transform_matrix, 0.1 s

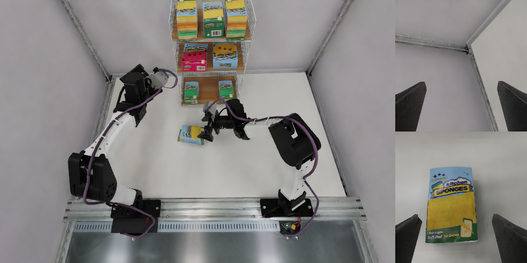R 341 29 89, 19 93 -33, 98 -21 -2, 85. L 453 287 275, 94 10 -31, -22 -51 -83, 85. Camera -158 15 939, 49 3 -87, 0 -100 -4
right matrix: 0.091 0.977 0.191 0.341 0.313 -0.210 0.926 0.029 0.945 -0.024 -0.325 0.089; gripper: 0.085
left matrix: 0.241 -0.224 0.944 0.453 -0.855 -0.509 0.098 0.287 0.458 -0.831 -0.315 0.275; gripper: 0.085

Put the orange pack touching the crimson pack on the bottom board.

right matrix: 0.070 0.984 0.165 0.335 0.316 -0.178 0.932 0.035 0.946 -0.013 -0.324 0.089; gripper: 0.086
left matrix: 0.222 -0.223 0.949 0.450 -0.848 -0.525 0.075 0.284 0.482 -0.822 -0.305 0.283; gripper: 0.086
